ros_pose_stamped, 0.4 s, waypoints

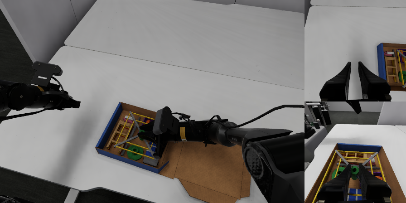R 314 50 77, -1 90 -44, 100 2 1, 19. L 326 302 151, 57 -1 -82, -2 -100 0, 18. Camera 5 -61 689, 57 15 -81, 25 -97 0
right_pose: {position: {x: 0.3143, y: 0.0504, z: 0.0767}, orientation: {x: -0.592, y: -0.606, z: -0.376, w: 0.376}}
right_gripper: {position: 0.0186}
left_pose: {position: {x: 0.3263, y: 0.3016, z: 0.1508}, orientation: {x: 0.954, y: -0.010, z: 0.299, w: 0.001}}
left_gripper: {position: 0.0184}

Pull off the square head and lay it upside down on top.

right_pose: {position: {x: 0.3119, y: 0.0507, z: 0.0685}, orientation: {x: -0.592, y: -0.607, z: -0.375, w: 0.376}}
right_gripper: {position: 0.0062}
left_pose: {position: {x: 0.3262, y: 0.3015, z: 0.1513}, orientation: {x: 0.954, y: -0.008, z: 0.300, w: 0.002}}
left_gripper: {position: 0.0172}
